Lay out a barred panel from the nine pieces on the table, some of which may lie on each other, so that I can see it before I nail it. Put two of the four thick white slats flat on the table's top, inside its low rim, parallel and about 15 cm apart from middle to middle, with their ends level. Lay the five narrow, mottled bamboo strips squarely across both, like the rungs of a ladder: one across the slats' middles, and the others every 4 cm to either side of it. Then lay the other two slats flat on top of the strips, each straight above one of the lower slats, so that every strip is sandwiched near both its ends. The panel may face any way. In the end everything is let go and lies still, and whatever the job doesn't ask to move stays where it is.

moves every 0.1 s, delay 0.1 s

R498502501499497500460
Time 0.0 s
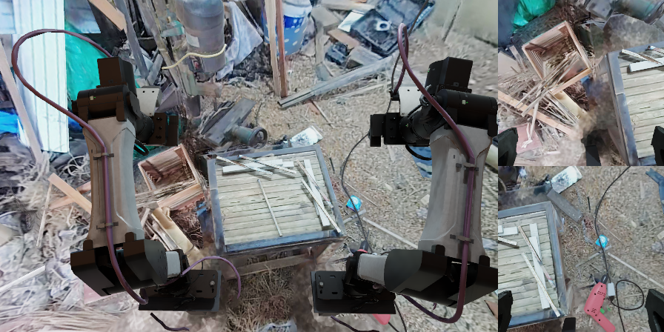C558 R581639358503586551600498496090 L442642361501589546600499498090

R495504502497494500460
R485514506494487500460
R474523511492480501469
R476519508493483501479
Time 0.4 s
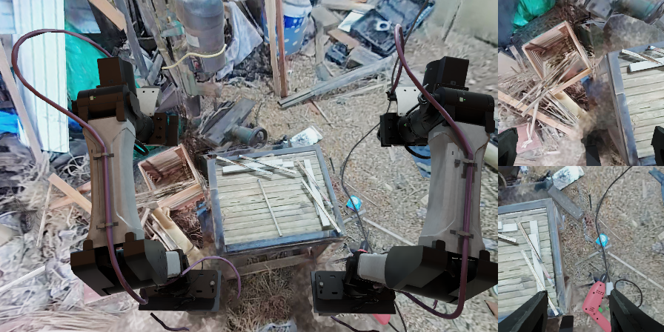C558 R579641359501588548600498502034 L442642361501589546600499498090

R473522508494484501494
R471522510495484500500
R465528513494482500500
R476521511496487500500
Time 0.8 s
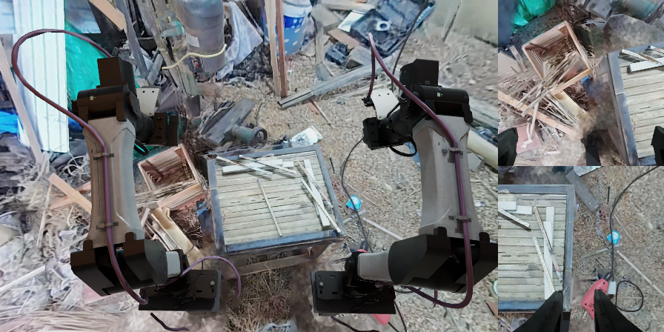C558 R572647361495591542599498516020 L442642361501589546600499498090

R477521512496488500500
R475521513497487499500
R468527515495484499500
R476522512496488499500
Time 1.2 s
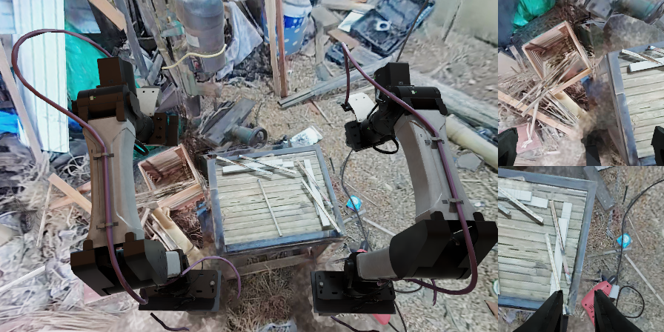C558 R562655364489593535595499532020 L442642361501589546600499498090

R478522512496489498500
R476522512497487498500
R469528514495484497500
R477524510495488498500
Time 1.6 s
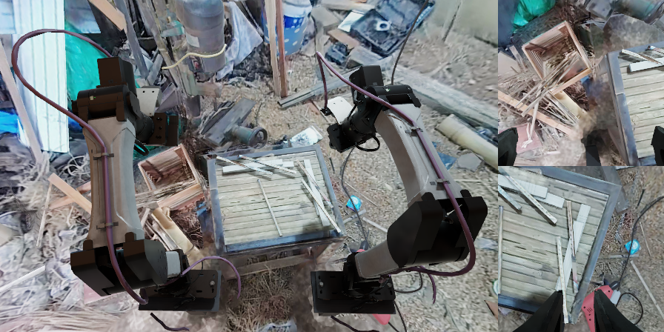C558 R554662368487595529590499544020 L442642361501589546600499498090

R478524510496488497500
R477523511496487497500
R470528512495484497500
R477523509496488497500
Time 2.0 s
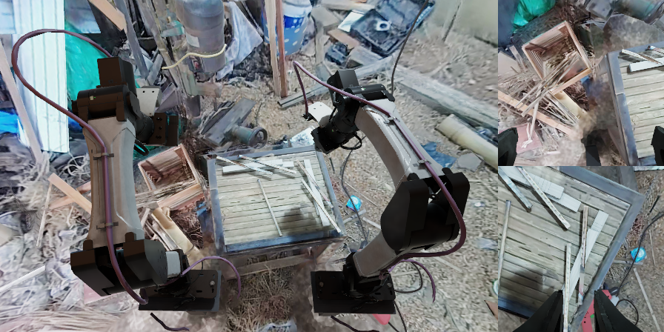C558 R546670371486596522584500555020 L442642361501589546600499498090

R477520511497488497500
R476518513498487497500
R469524516497484496500
R476518513498487497500
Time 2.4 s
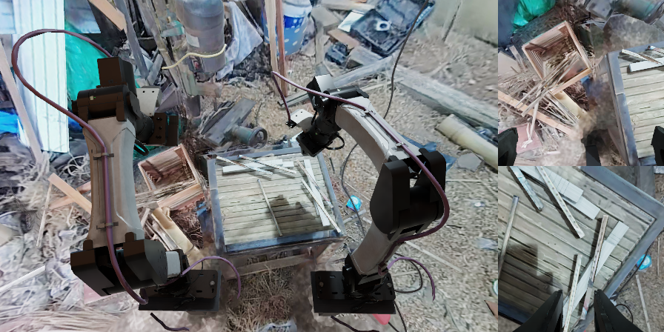C558 R538679374486598515576501565020 L442642361501589546600499498090

R477517512498487497500
R476516513498486496500
R470521517497484496500
R476519511497487496500
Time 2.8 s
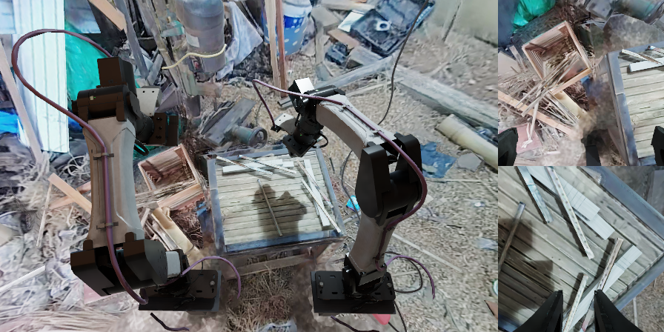C558 R531685377488599511569500573020 L442642361501589546600499498090

R477520509497487496500
R478518509497487496500
R475519511497486495500
R478519507496487495500
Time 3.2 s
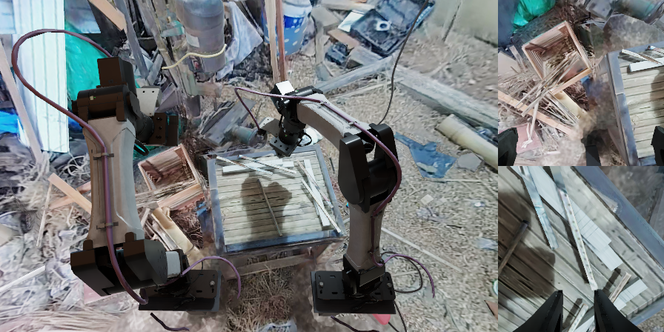C558 R523692381490599508559500581020 L442642361501589546600499498090

R483517503496487495500
R488512501496488495500
R490510501496489495500
R491509499496490495500
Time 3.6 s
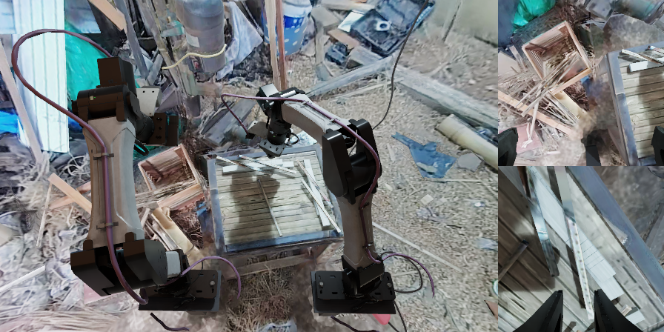C558 R515698385493600506548499588020 L442642361501589546600499498090

R493509497495491496500
R495508495495492496500
R496507495495493496500
R495507495495492495500
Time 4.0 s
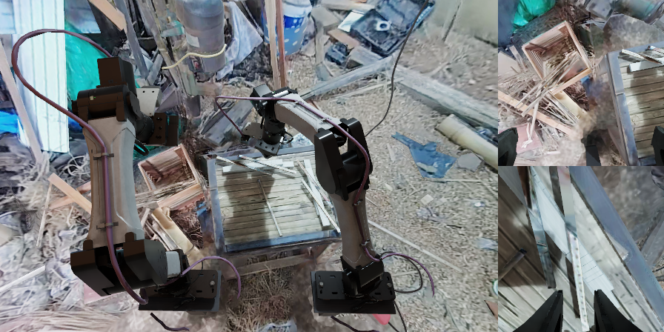C558 R513700386495600504542498591020 L442642361501589546600499498090

R495508495495490495500
R496507494495492496500
R499505492495494496500
R501503492496496497500
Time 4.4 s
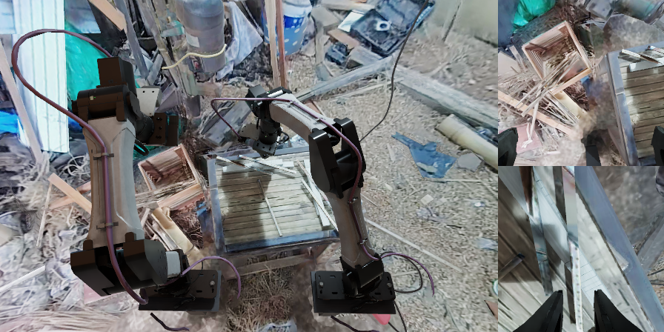C558 R511702387497600503536498593020 L442642361501589546600499498090

R501502493496497498500
R500502492496497498500
R500502492496498498500
R500502493497498498500
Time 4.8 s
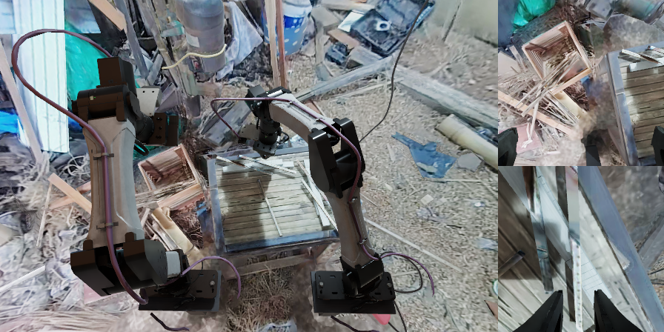C558 R511702387498600503535498594020 L442642361501589546600499498090

R500502495498499499500
R501501498
hold
hold
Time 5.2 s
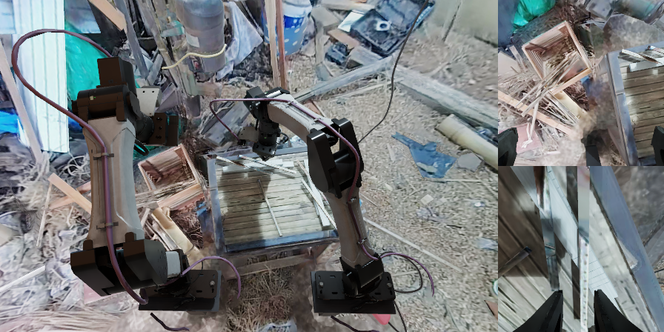C558 R511702385499600500533500594020 L442642361501589546600499498090

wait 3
R501504503
R502509504
R502516504
R502521504
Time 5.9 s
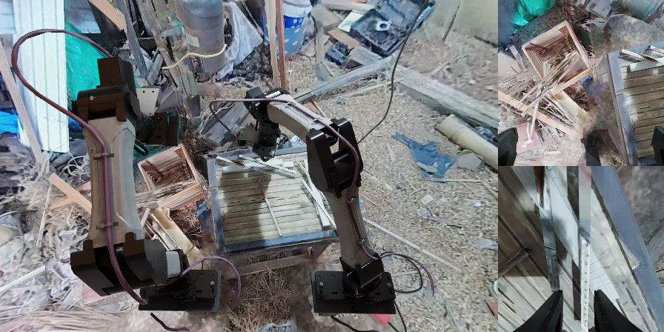C558 R511703385499600500533501594020 L442642361501589546600499498090

R502522501
R502522500
R502517501
R501514501
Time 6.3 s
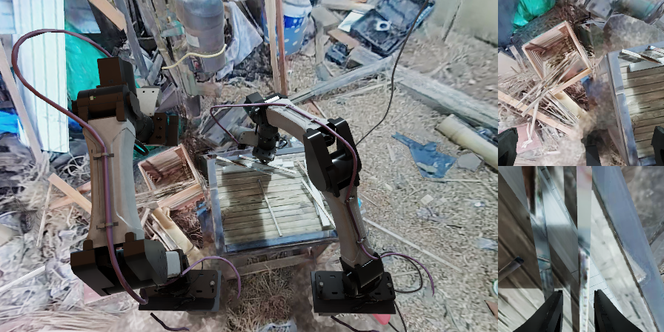C558 R511708385500600499533501595020 L442642361501589546600499498090

R502513501
R502514500
R503516499
R503515499
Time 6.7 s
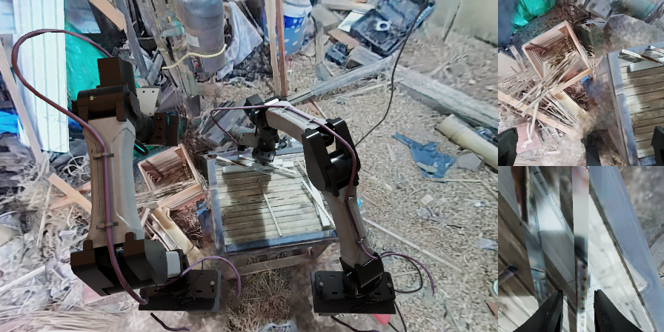C558 R510711386499600500533500595020 L442642361501589546600499498090

R503512498
R502509499
R503507499
R503506498
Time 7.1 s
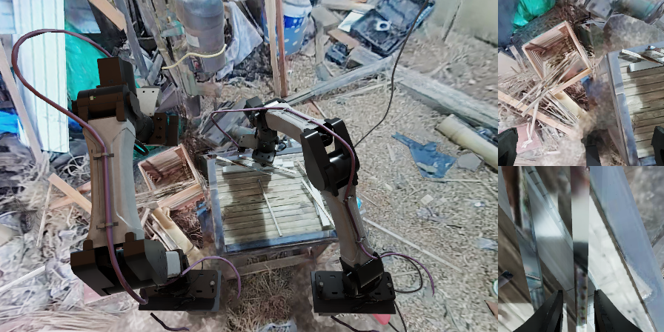C558 R510712386499600501533500595020 L442642361501589546600499498090

R503506498
R503506497
R503505498
R502503499
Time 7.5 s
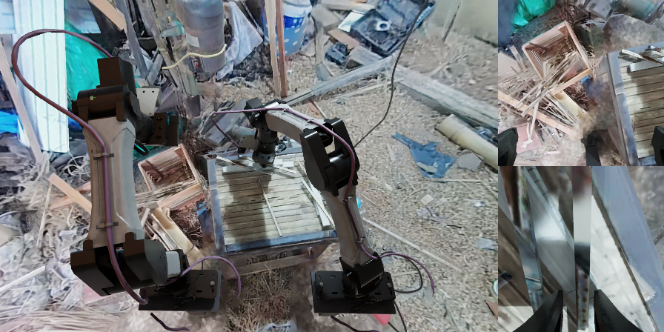C558 R511714385499600500533500595020 L442642361501589546600499498090

hold
hold
hold
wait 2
R501500500499499500480
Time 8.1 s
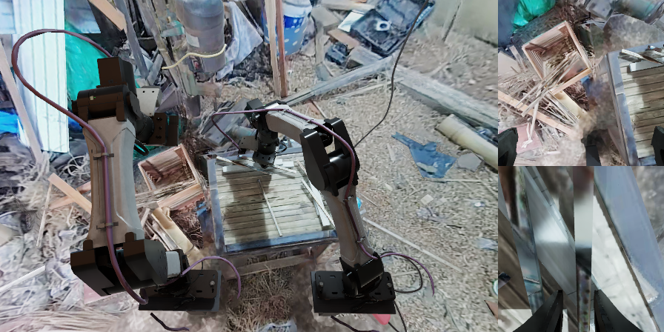C558 R511714385499600500533500594020 L442642361501589546600499498090

R501500500499499500480
R500500498499499500493
R498500497499499500494
R498500497499500500494
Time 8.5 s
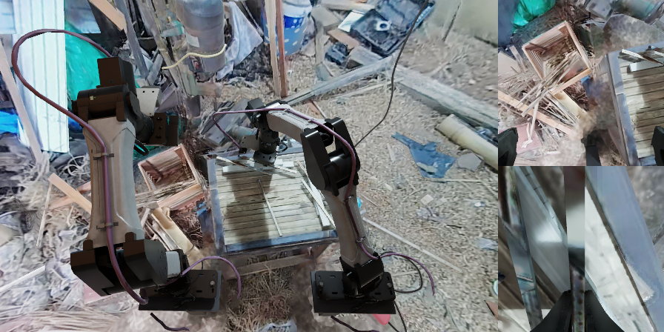C558 R511714386499600501533500594008 L442642361501589546600499498090

R498496499
R498493500
R498485501
R497477503
R497472504501502501494
R497470503501505501494
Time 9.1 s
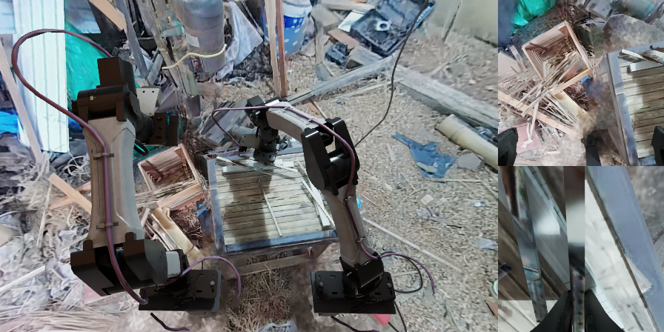C558 R512712386500600499533501595008 L442642361501589546600499498090

R496474499500512501494
R495478497501519501494
R491483490501524501494
R485485484502526501494
